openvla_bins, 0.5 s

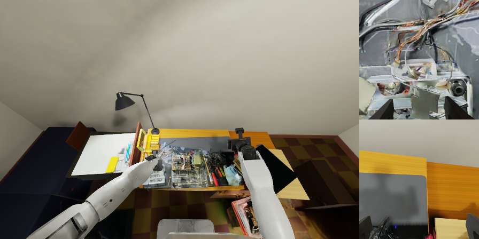R 375 136 843, 13 -19 97, 98 -11 -15, 89. L -167 342 913, -2 45 89, 100 -5 4, 47. Base. Camera 966, 0 -63 -77

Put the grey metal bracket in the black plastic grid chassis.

128 128 128 128 128 128 253 132 135 136 128 129 128 55 128 128 128
